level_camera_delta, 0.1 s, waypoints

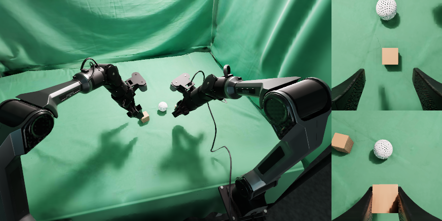R 55 586 518, -40 84 37, 70 2 71, 29. L -115 587 512, 34 92 19, 52 -2 -85, 67. Camera 664, 0 76 65, 100 0 0

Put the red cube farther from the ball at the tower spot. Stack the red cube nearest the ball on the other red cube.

R500500500500500500490 L514530505499501501496
